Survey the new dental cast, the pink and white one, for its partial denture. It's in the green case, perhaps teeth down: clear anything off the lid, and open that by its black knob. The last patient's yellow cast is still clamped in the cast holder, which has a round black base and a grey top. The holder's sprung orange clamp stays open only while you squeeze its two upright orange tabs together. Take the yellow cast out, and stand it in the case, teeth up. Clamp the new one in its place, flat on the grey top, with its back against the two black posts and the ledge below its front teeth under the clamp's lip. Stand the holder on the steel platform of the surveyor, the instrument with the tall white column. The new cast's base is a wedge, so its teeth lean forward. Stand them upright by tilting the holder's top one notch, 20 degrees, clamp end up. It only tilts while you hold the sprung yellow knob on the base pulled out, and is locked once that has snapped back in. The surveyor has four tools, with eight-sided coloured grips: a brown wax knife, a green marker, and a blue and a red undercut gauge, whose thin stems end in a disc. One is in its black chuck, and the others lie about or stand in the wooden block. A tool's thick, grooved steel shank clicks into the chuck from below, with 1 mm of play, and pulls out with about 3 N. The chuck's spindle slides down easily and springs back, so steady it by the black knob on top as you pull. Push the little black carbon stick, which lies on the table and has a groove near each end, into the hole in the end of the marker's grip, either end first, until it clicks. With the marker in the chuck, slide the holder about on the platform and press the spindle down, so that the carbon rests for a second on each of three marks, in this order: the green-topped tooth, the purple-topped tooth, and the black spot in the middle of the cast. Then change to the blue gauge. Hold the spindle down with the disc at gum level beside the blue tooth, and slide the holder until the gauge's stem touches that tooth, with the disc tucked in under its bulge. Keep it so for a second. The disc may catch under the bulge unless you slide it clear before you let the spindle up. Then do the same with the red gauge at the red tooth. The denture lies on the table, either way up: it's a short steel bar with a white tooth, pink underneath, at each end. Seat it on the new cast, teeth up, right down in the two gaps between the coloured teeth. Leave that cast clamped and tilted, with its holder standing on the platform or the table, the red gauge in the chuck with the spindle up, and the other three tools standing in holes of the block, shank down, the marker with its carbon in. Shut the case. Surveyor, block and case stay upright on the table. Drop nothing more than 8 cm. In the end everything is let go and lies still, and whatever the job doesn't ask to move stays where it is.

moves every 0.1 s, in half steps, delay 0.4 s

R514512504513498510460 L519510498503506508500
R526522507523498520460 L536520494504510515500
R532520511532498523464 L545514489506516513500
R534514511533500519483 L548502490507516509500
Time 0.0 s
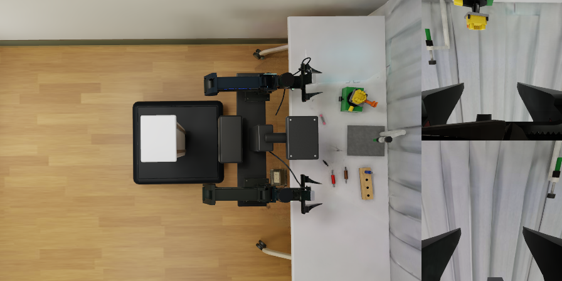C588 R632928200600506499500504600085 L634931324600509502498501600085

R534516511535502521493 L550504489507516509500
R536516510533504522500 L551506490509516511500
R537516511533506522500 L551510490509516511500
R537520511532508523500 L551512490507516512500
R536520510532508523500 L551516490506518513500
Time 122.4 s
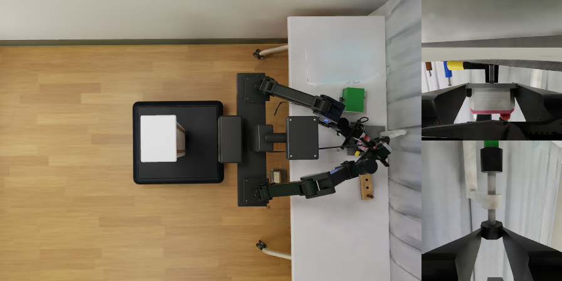C588 R706932261572517567432500573028 L702983256584512446554500584068

hold
R500504500
R500504500
hold
hold
R500504500
R500504500
hold
R500504500
R500504500
R500504500
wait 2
R500492500
R500482500
R500484500 L511500504
R500488500 L516500508
R500494500 L522500511
R500494500 L516500513
R500494500 L517500515
L519500518
L522500521
L523500523
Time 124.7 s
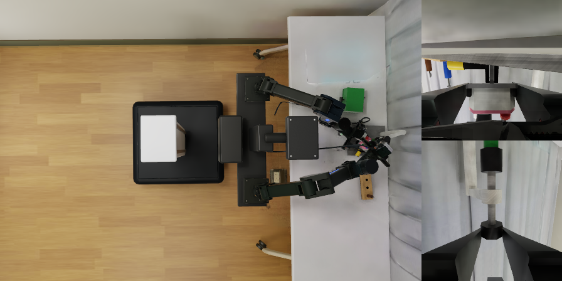C588 R706931261572517567432500573028 L704983256582513445556500583068

L519500521
L515500519
L512500518
L512500518
L512500518
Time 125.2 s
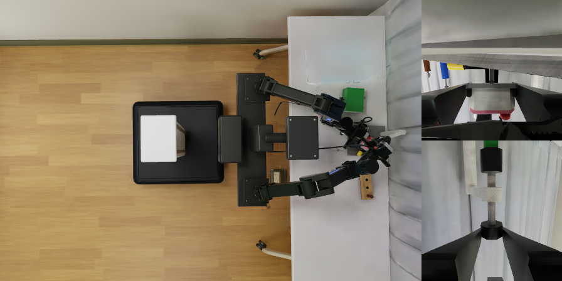C588 R706930261572517567432500573028 L706983256582513444557500582068

L511500517
L508500517
L507500515
L506500511
L503500508
hold
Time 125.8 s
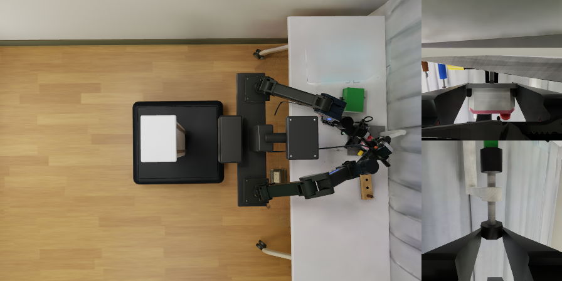C588 R706930261572517567432500573028 L707983257582513444556500583068

hold
hold
hold
hold
R500510500
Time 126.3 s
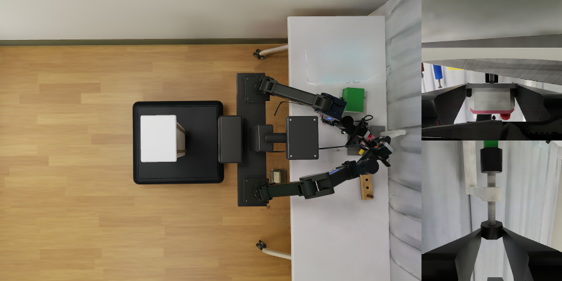C588 R706930261572518567432500573028 L708983258583512446554500584068

R500518500 L498500501
R500522500
R500524500
R502520499
R502520499
R500520500
R499520498
R499514498
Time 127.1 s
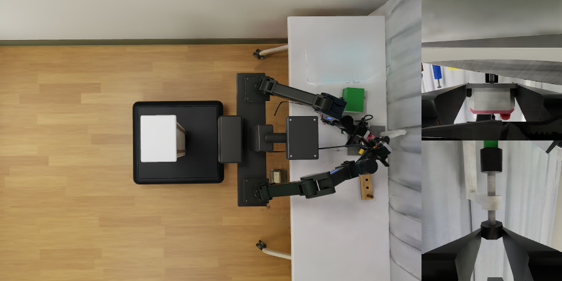C588 R706933261572518567432500573028 L708983259584512446554500584068

R500508500
R500506500
R500506500
R500506500
R500506500
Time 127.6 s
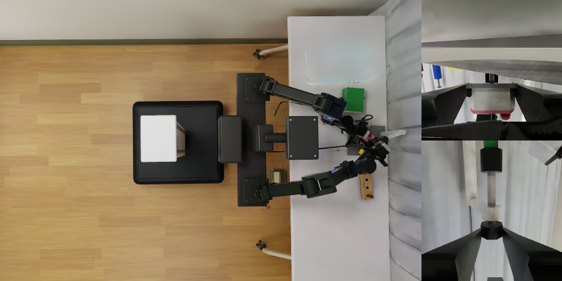C588 R706936261572518567432500573028 L708983259584512446554500584068

R500504500
R500504500
hold
hold
hold
hold
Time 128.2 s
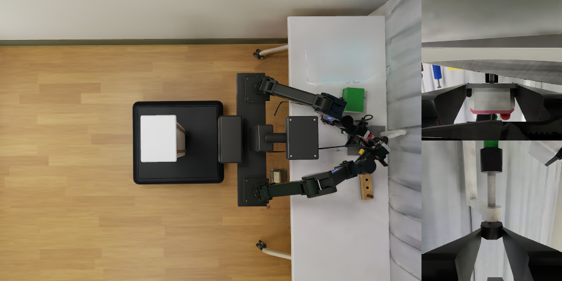C588 R706936261572517567432500573028 L708983259584512446554500584068

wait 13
R499490498
R499474498
R499464498
R499460498
R499464498 L510498497
R499468498 L518498493
R499472498 L521498491
R499482498 L515498493
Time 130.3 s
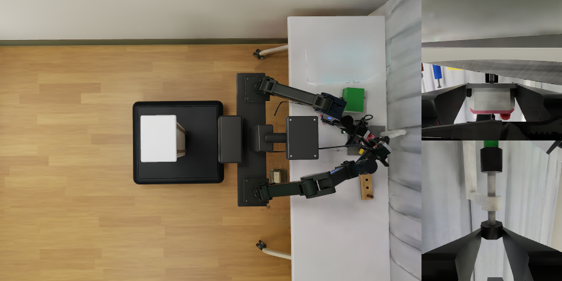C588 R706932261572517567432500573028 L708983259583512446554500584068

R499490498 L515498493
R499494498 L517498492
R499494498 L517498492
L517498492
L514498492
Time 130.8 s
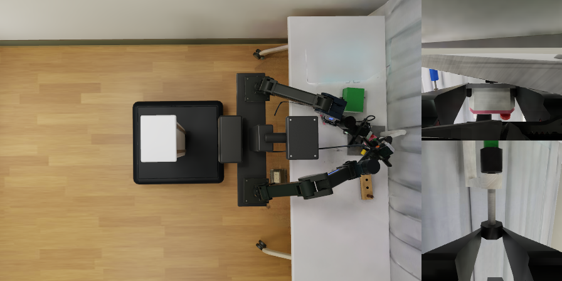C588 R706927261572517567432500573028 L711983258583513446554500584068

L508498494
L505498496
L503498498
L502498496
L502498496
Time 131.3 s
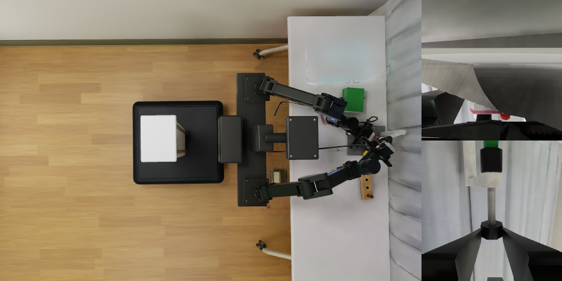C588 R706926261572518567432500573028 L714983256583513446554500584068

L503498498
hold
hold
hold
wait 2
R502498499499500498529 L499500498
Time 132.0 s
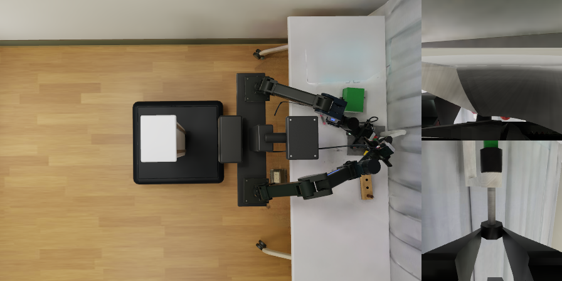C588 R706926261572518567432500573028 L714983256583513446554500584068

R502498499499500498529 L499504498
R501498502500500497520 L500502500500502500517
R501498507 L499502498501502502517
R499498508 L499502498500502500513
R501500504 L499496498
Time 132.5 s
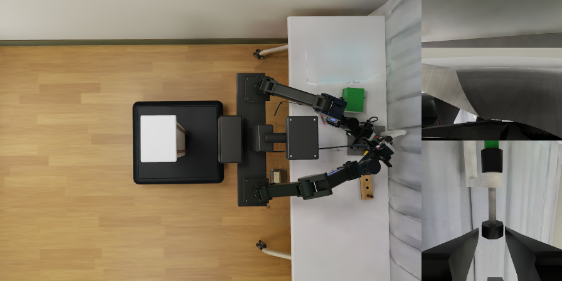C588 R706926260572518567432499574044 L714983256584512446554500584068

L499494498
L500492497
L502494499
L500496500
hold
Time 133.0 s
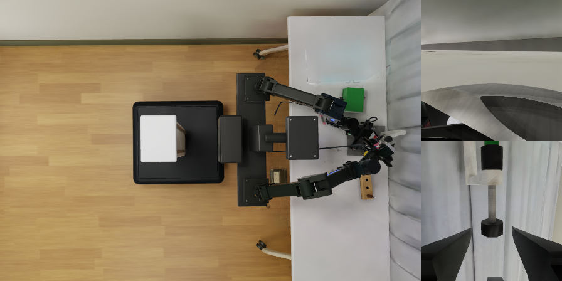C588 R706926261572517567432500573055 L714984256583513447554500584084

R479496481 L477492516
R459494461 L454486532
R460510450494500489500 L449472536
R469528451488500479500 L454460532
R477534465489500480500 L466466522
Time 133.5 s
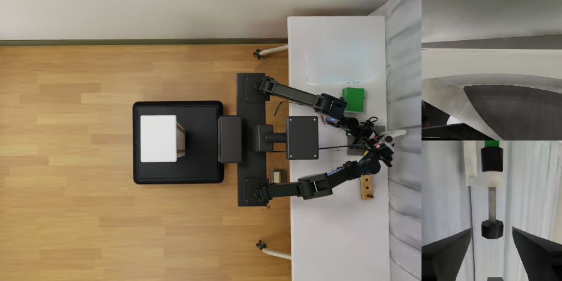C588 R706926260572518567432500573055 L713984256583513446554500584084

R483536465488500476500 L478456515499500498500
R483544462485500471500 L483444514500502500500
R487542467486502476500 L486448511
R487540467486502476500 L487450510
R486544463485502471500 L488448507502502506500
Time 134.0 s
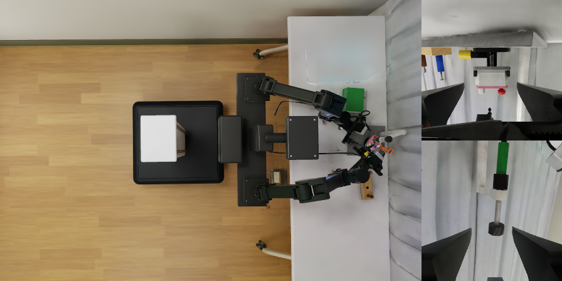C588 R698932250574514565433509574055 L702979264583513446554500584084

R487542464487502477500 L494448505
R491516482456498458500 L493446508
R496496498426496436500 L487444510
R496498501439496452500 L492454506
R496502501434496450500 L492452506501502502500
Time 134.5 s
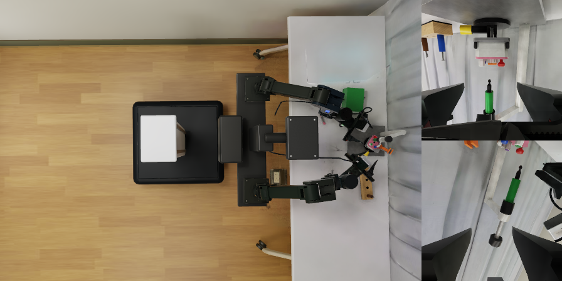C588 R695944241578508563438529573055 L700965266583513445555500583084

R497504500421496440500 L487450510504502505500
R497504500438498455500 L492452509
R497504500434498450500 L492452506502502503500
R497504500420496438500 L486450508502502506500
R499504498438498455500 L491454507
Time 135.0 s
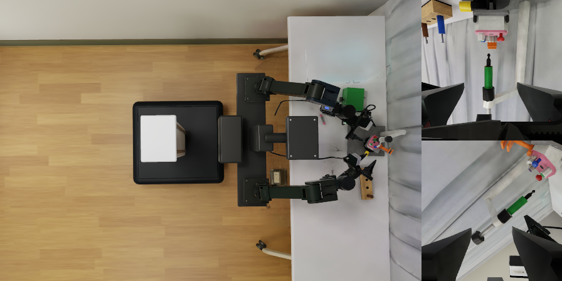C588 R695944240578505562459579545055 L698953268582514445556500583084

R497506500434498453500 L491452507
R497506500420496441500 L489448509502502506500
R499506498439498456500 L492452506
R499506498436498451500 L500452497
R499506498419496440500 L504450489502502506500
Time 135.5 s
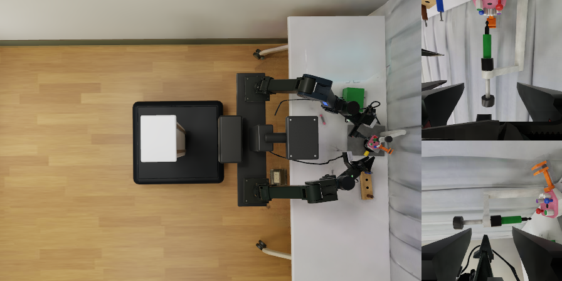C588 R695944240578504562498600496055 L696940269581515444557500582084

R499504498402496425500 L518448471501502502476
R499504498398496423500 L529464456500502500476
R504514515428504442485 L518494468501500504486
R509526531457512462485 L507504489
R514530543475518472491
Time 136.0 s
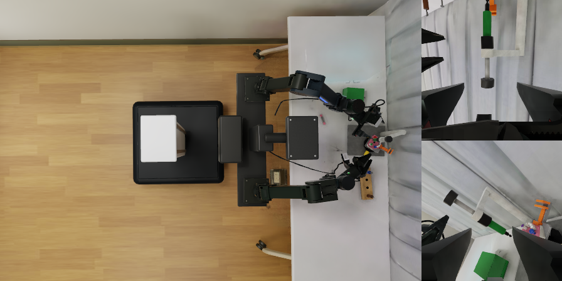C588 R695944240578504562541572444055 L697927269581516443558500582079

R516522543480520472500
R516520533483522475500
R514516527487518480500
R512512521488516484500
R507506509493510491500
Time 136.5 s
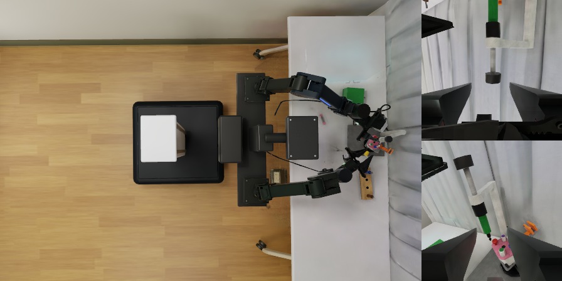C588 R696949248582501557555523420041 L699925264580517442559500581060

R506506508494508492500
R506508508494508492500
R504510512494508492500
R504508512495508494500
R505506509495508494500
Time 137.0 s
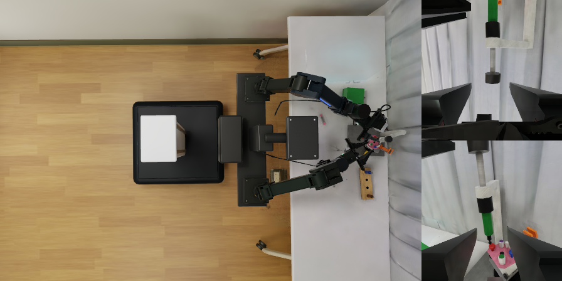C588 R698952254587495548549509413041 L700925264580517443558500581060

R505508509493508495500
R503508508493508495500
R502506503498506497500
hold
hold
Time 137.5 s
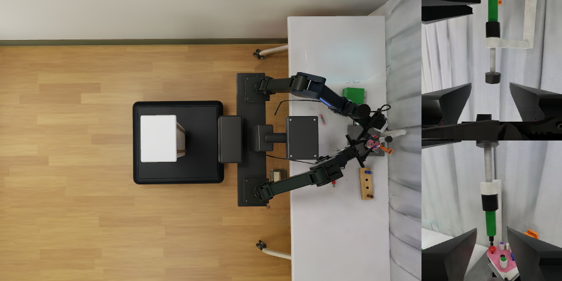C588 R699954257589491544545503410041 L700925264580517443558500581060

hold
hold
hold
L514502492
L526504482
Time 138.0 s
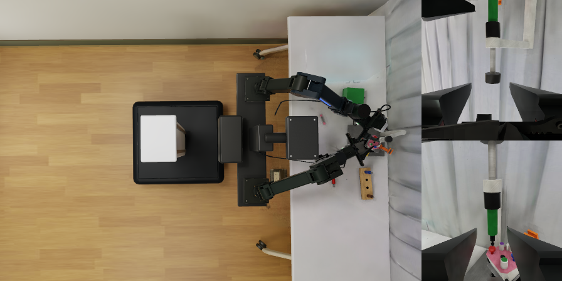C588 R700955258590490542542501409041 L700925264580517443558500581060

L520508484
R509500505 L517508486
R517498509 L520504487
R520500509 L520506487
R513502507 L513508490
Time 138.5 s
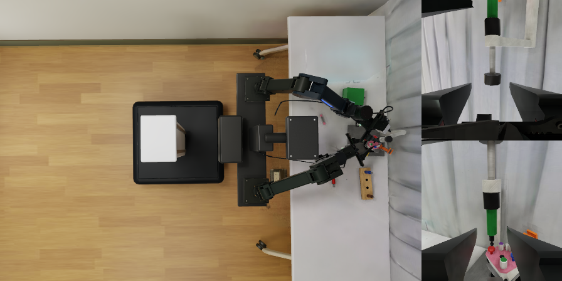C588 R700955258590490542542501409041 L702925262580517443558500581060

R512504506 L506506495500500500460
R513502507 L502502499500500500460
R513502507 L501502502500500500470
R513502507 L499500498500502500487
R515502509 L499500498500502500487
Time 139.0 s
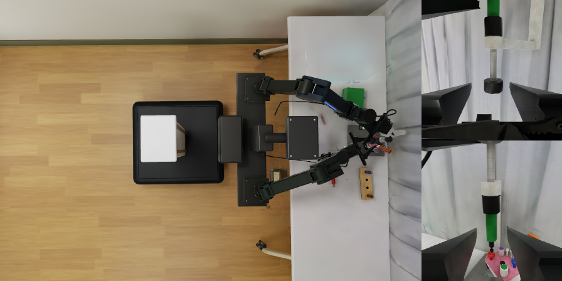C588 R703954259590490541542500409041 L706925259580517443558500581054

R509502505498500501466 L498500497500502500487
R502502503498500501466 L499500498
R501502502498500501480
R501502502498500501491
R501502502500500503491
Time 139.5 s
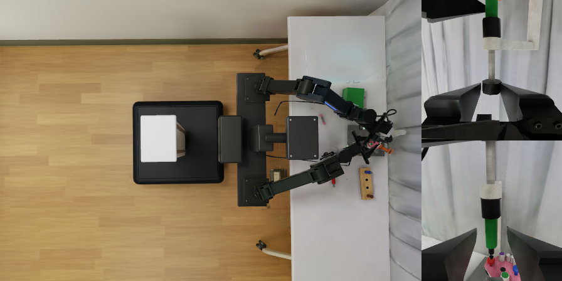C588 R706954261590490541542500409034 L707926259581517444557500582030

R501502502500500503491
hold
hold
hold
hold
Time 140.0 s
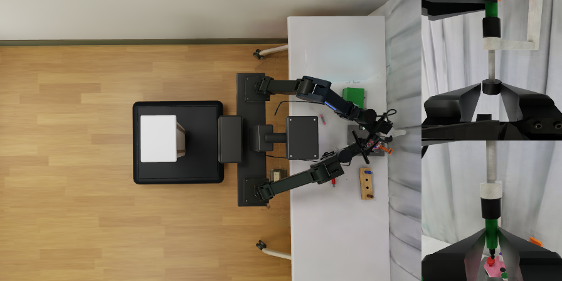C588 R706954261591490541541500409017 L707926259581517444557500582030

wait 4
R500510500
R500518500
R500516500
R500522500
R500528500
R500530500
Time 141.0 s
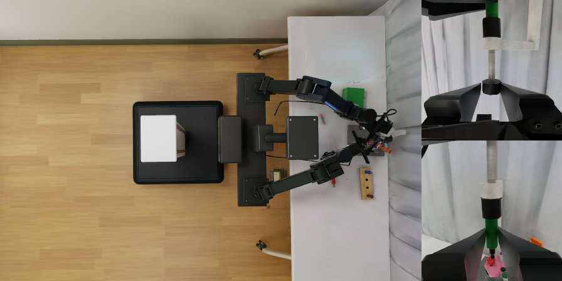C588 R707954261591491541542500409017 L707926259580517443558500582030

R500534500
R500532500
R500514500
R500496500502498493490
R497490500504498492490
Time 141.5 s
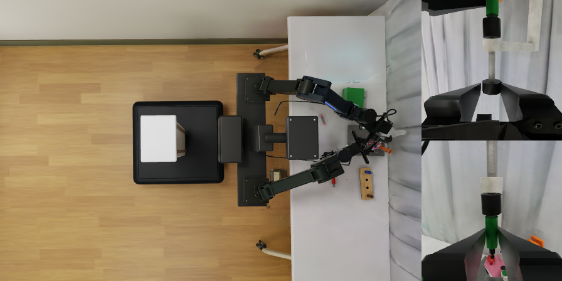C588 R707958261591491541542500409017 L707926259580518443558500582030

R497484500504498492490
R497484500502500493490
R499486498502500493490
R498486501502498493490
R498490501502498493490
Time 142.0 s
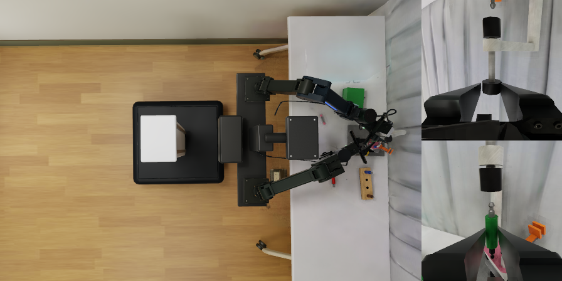C588 R707963261591494541541500409017 L707926259580518443558500582030

R500494500
hold
hold
hold
hold
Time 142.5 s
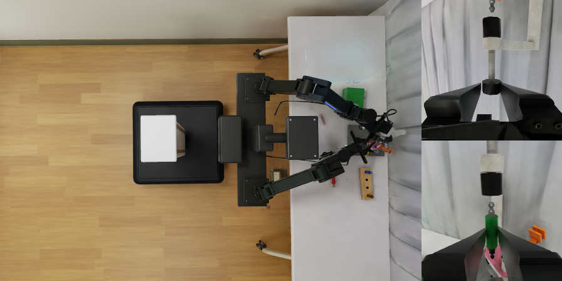C588 R707961261590491542542500409017 L707926259580517443558500582030

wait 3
R477502480501502504490
R452502462503504510490
R460498466503504508490
R475488456510506510490
R480490437517510515490
R482492430519512518490
R481494431522512518490
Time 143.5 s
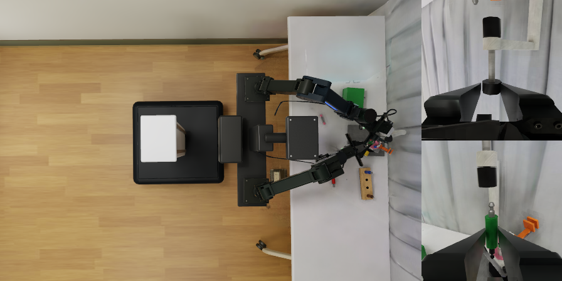C588 R701962257591495541541502409017 L707926259580517443558500582030

R479496432523514520490
R482498435519512518490
R489500463557508524490
R494500489596506531490
R495500504620504538490
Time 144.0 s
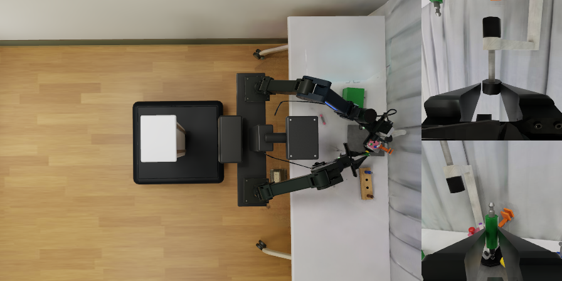C588 R696961242594501533532517407017 L707926259580517443558500582030

R497498502625504538490
R498500501627506537490
R498502501628506539490
R497500500628506539490
R499500498628506539490
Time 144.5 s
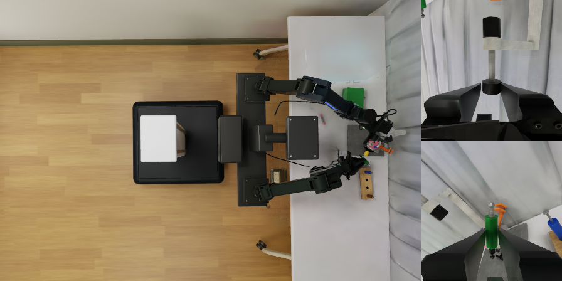C588 R695960235596505529517572432017 L707926259580517443558500582030

R499500498628506539490
R497500500628506539490
R499498498628506539490
R499498498628506539490
R504508479592516526490
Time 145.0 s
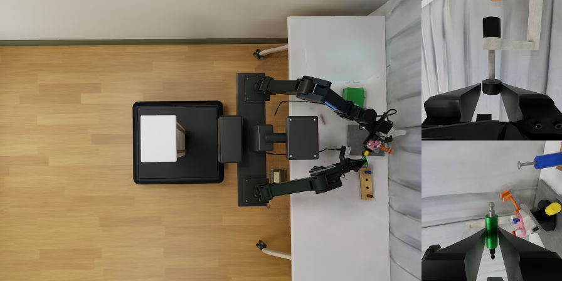C588 R695961235596505529488597522017 L707926259580517443558500582030

R507516461554528516490
R512520447530536509490
R512518444525538506490
R510518446524536504490
R509520447524536504490
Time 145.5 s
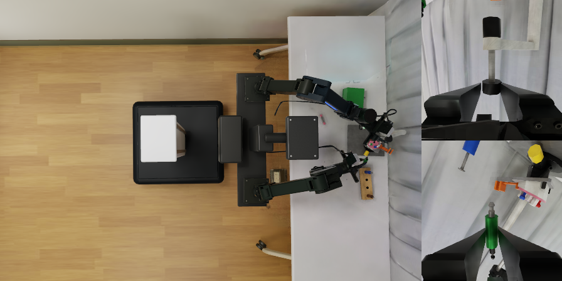C588 R695962234597506525475543587017 L707926259580517443558500582030

R509522447522538503490
R510522446524538501490
R509522447523538500490
R508522445523538500490
R506522444522538498490
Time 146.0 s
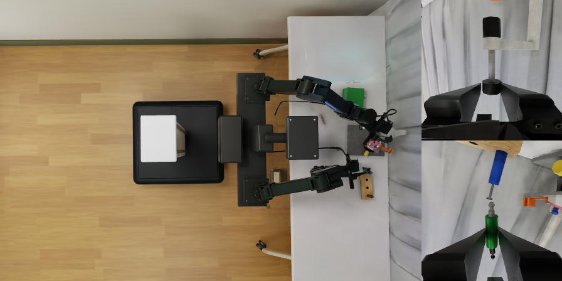C588 R698966222600507498500525597017 L707926259580517443558500582030

R508524443520538497490
R514526448517532496490
R518528455513524497490
R517526463510518500490
R508518478506512501490
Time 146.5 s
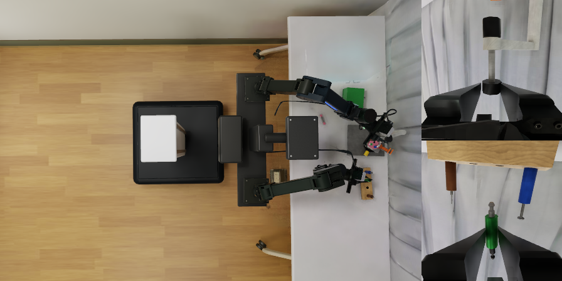C588 R701970210595507471529508595017 L707926259580517443558500582030

R510514487501506502490
R513514490
R513516490
R511514491
R511514494
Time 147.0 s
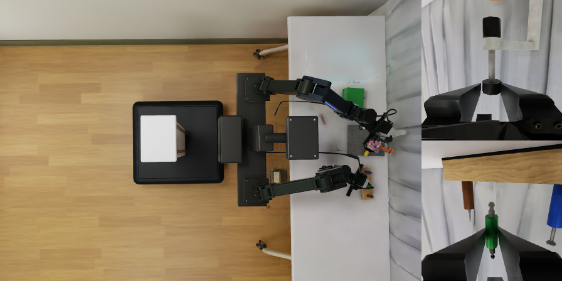C588 R705975202590508457543500590017 L707926259580517443558500582030

R511512494
R509514495
R506512495
R503508498
R502506499
